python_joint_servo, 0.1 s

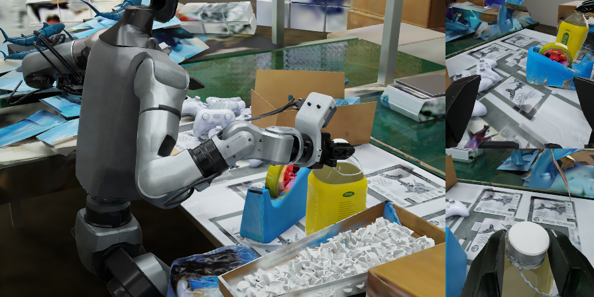R joints 8 -38 -48 -30 42 42 38, 265 -290 207, 93 25 -28, 26 -97 1, 33. L joints 48 46 28 -49 -49 -6 -42, 160 125 204, 64 -76 -10, -77 -64 0, 82. Camera -353 -1110 642, 40 83 -40, 90 -43 0
right.servo_j([0.132, -0.664, -0.830, -0.532, 0.730, 0.740, 0.667])
right.gripper.move(0.033)
left.servo_j([0.841, 0.802, 0.495, -0.847, -0.860, -0.099, -0.736])
left.gripper.move(0.082)

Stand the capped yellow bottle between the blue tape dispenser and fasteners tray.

right.servo_j([0.156, -0.655, -0.799, -0.541, 0.705, 0.721, 0.678])
right.gripper.move(0.023)
